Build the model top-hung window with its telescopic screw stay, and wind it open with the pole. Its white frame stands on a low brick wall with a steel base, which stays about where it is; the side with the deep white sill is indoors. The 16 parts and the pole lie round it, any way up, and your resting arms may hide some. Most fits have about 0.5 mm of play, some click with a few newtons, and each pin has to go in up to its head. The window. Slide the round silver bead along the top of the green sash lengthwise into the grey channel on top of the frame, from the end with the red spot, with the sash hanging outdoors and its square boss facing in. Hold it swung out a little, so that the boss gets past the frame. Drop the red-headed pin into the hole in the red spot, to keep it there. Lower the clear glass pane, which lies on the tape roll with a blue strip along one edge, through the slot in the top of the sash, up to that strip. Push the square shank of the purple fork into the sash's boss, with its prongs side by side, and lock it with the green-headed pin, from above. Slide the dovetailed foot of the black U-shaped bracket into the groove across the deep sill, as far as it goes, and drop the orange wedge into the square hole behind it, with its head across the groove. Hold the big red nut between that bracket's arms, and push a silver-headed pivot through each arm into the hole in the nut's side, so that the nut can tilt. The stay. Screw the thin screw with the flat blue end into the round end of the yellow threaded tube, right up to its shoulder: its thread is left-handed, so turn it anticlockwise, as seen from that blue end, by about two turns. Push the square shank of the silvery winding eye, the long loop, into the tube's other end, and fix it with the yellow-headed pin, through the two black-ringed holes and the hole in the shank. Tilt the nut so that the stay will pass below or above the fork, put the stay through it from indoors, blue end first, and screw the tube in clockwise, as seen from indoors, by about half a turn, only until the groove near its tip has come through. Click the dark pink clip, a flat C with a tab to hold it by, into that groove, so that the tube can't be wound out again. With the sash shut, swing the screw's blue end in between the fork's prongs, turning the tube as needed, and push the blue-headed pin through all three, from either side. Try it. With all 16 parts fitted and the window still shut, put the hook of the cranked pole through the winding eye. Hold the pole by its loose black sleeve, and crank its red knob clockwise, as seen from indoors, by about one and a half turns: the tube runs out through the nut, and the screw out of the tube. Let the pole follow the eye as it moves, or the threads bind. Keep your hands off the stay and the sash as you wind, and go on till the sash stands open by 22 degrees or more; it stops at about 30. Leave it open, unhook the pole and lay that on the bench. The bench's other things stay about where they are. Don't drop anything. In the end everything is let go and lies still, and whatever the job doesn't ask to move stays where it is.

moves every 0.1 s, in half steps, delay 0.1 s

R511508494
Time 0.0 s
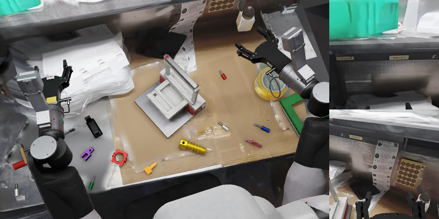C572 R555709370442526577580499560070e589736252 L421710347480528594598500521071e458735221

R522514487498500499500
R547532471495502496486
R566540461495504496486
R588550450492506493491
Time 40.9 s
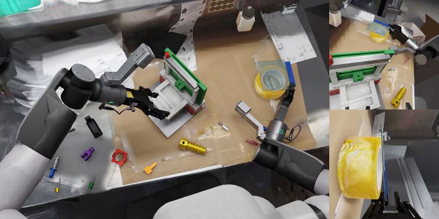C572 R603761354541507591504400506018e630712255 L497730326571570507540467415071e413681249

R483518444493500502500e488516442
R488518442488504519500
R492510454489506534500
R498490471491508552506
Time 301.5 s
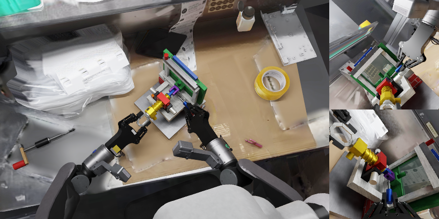C572 R515749332453523585546424546011e613724230 L484750322571499571551570450032e420714208

R495506507504502495490
R496502500
hold
hold
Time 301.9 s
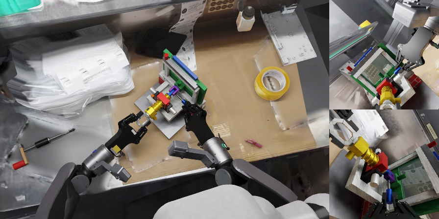C572 R514749333455522587544421543011e611726232 L484750322571499571551570450032e420714208

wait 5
R499500502
R499500504
R496502505
R495502507
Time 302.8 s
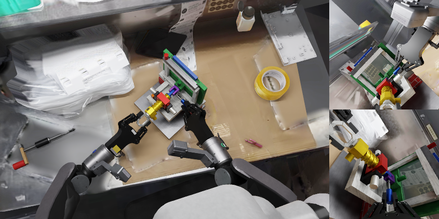C572 R514749334455522586544421543011e611726232 L484750322571499571551570450032e420714208

R496502505
R496502505
R499502504
R499500502
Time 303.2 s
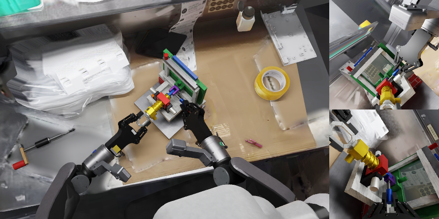C572 R513749334455522586544421543011e610727233 L484750322571499571551570450032e420714208

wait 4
R499500504
R496500505
R495500509
R493500508
R492500510
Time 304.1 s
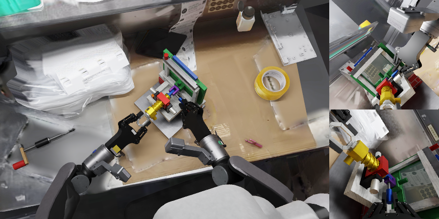C572 R512749335455522586544421543011e609727233 L484750322571499571551570450032e420714208

R492500510500498500490
R492500510
R492500510
R492500510
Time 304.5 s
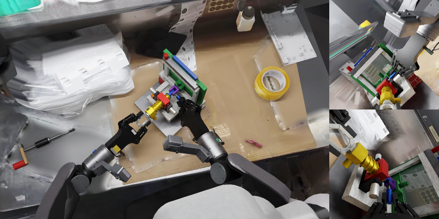C572 R510749337454522586543421543011e608729235 L484750322571499571551570450032e420714208

R492500510
R493500508
R495500507
R496500505
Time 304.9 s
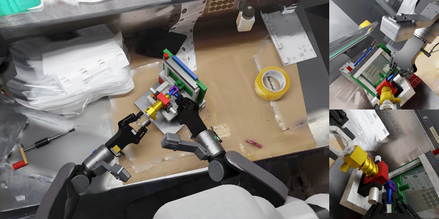C572 R509749339454522586543421543011e606729236 L484750322571499571551570450032e420714208

R497500503
hold
hold
hold
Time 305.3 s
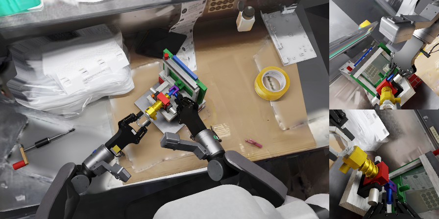C572 R508749339454522586543421543011e606730237 L484750322571499571551570450032e420714208

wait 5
R499500502
hold
R500500500
R500500500501500503514 L500500500500500500514
R500500500501500503507 L500500500500500500513
R500500500500500500505 L500500500500500500512
hold
hold
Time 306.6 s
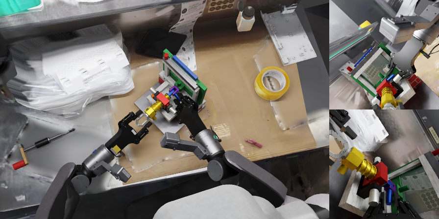C572 R508749339454521586544421543018e606730237 L484750322571498570551570450044e420714208

hold
hold
R504500495 L497502497
R505498491 L494502493
R512498479 L486502486
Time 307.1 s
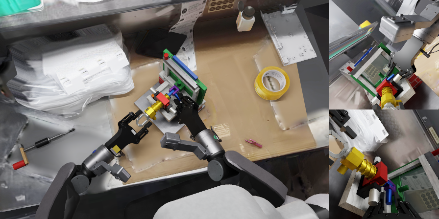C572 R508749339454521586544421543018e606729236 L484750322571498570551570450044e420714207

R518496470 L482502480
R521496461 L475502475
R525494456 L472502472
R534508462496500500500 L481502482
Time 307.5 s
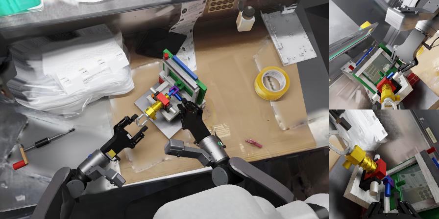C572 R512747333454521586544421543018e610726232 L480750318571498570551570450044e418712205

R541522471491500501500 L492502493
R567546483480504501507
R587562491473510503507
R604574503465512502505
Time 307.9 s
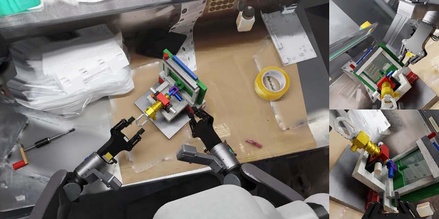C572 R519751328454526585545425548020e616721228 L478750317571499570551570450044e417711204

R611576512460514504500
R621554521458510510500
R626540518455506517500
R622494500468492518500
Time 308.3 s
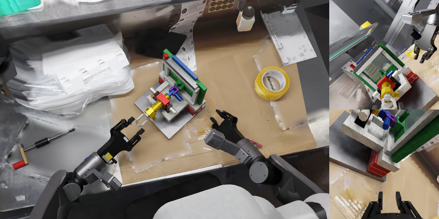C572 R543766330457550575555448566024e625711223 L478750316571499570551570450044e417711204

R615460480478480519500e558396471
R608454443481466510500e550382464
R605460420485460501500
R602504408474468496500
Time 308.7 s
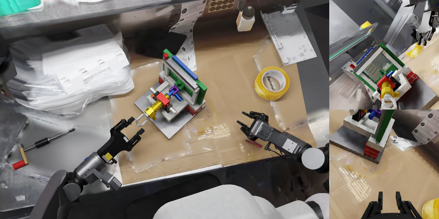C572 R562758323438555556546468583024e635693219 L478750316571498571551570450044e417711204

R601540410463480496500
R580556430460496499500e495494485
R563560453463506501500e486524486
R536540479477510504500
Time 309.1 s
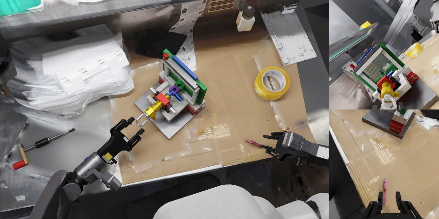C572 R579765307432566532535490593024e637682216 L478750316571498571551570450044e417711204

R521528489484508502500
R509514493491504501500
R503504499e493510495
Re494510493
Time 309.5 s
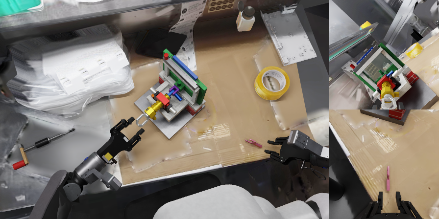C572 R582770304433568528539500592024e636685216 L478750316571498571551570450044e417711204

R501498503
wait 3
R499502502
R494506504
R487514506500498500500
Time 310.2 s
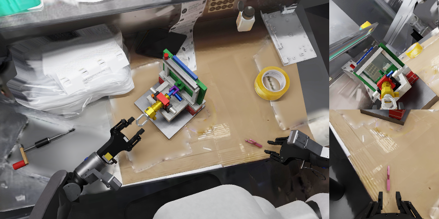C572 R582770304433568528539500592024e636687216 L478750316571498571551570450044e417711204

R484518509500496500500
R489512506e495522507
R491510507e493520502
R491510507
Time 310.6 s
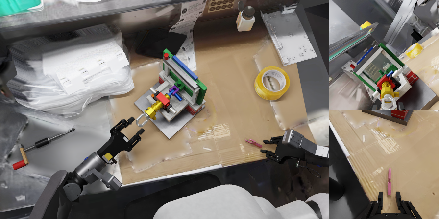C572 R579773305432568527537500593024e636689218 L478750316571498571551570450044e417711204

R490512505
R494508504
R494508504
R493510506
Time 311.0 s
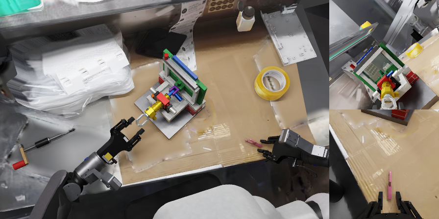C572 R578774306432568527537500593024e635691218 L478750316571498571551570450044e417711204

R494508504
R497506503
R499506502
R499504502500502500476
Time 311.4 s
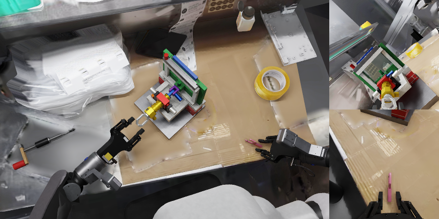C572 R576775306432568527537500593024e635692219 L478750316571498571551570450044e417711204

R501502503500502500476
R502502501500500500486
R502502501500500500495
R500500500500500500495
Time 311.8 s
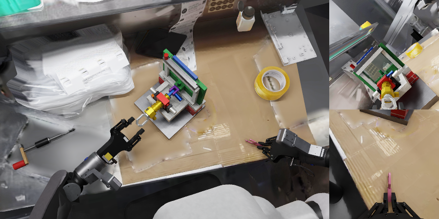C572 R576776307432568527537500593006e635692219 L478750316571498571551570450044e417711203

R500500500500500500495
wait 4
R500498500 L497500497
R500494500 L491498495
R500484500 L478490490502502507500
R501476498 L466482487502504511500
R495464507516494498495 L465460512504512534500
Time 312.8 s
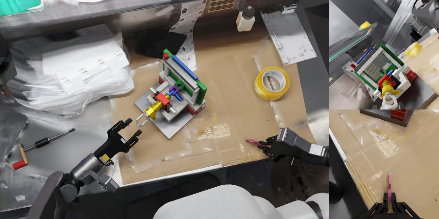C572 R576774307432568528537500593006e635692218 L475749315572500570549571450044e415708203

R490456515532486495495 L469436542505518553500
R484438543552484492495 L484414575508512559500
R481426568564484488495 L502416591506506558500
R470420589566488491495 L520420600505502553500
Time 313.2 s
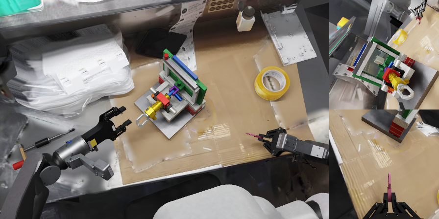C572 R575765311432564536529478593006e634690215 L470742321573523564521582447044e409700205

R464420604564492495495 L525420608504496551500
R454416604558494499495e479564526 L531430608503490544500
R447414600552496498495e479568537 L536436608502486539500
R438408596550494498495 L533458592501486530500
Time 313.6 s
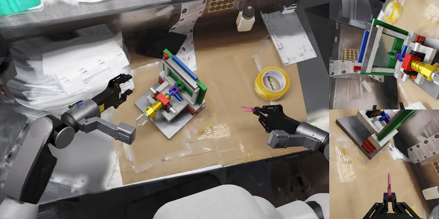C572 R567749332432545558519434573006e631700219 L473729344554551567489583446044e410698223

R431406589548492497495 L529468580500486522500
R425404578547490494495 L516492553499488515500
R418402569547490490495 L514498537499494508500
R409400553550488483495 L504504517
